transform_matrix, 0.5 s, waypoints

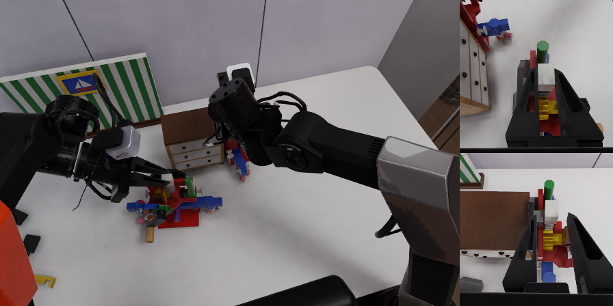R 437 -84 193, 85 -1 -53, -1 -100 0, 26. L 328 78 173, -17 -83 -54, -98 20 1, 14. Camera 58 25 663, 51 -13 -85, -26 -97 0
right matrix: 0.534 -0.010 0.845 0.437 -0.008 -1.000 -0.007 -0.084 0.845 -0.003 -0.534 0.193; gripper: 0.026
left matrix: -0.100 -0.980 -0.170 0.328 -0.528 0.197 -0.826 0.078 0.844 0.007 -0.537 0.173; gripper: 0.014

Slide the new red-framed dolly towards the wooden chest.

right matrix: 0.529 -0.013 0.848 0.436 -0.013 -1.000 -0.007 -0.084 0.848 -0.007 -0.530 0.196; gripper: 0.027
left matrix: -0.100 -0.980 -0.171 0.327 -0.525 0.198 -0.828 0.078 0.845 0.007 -0.534 0.174; gripper: 0.000
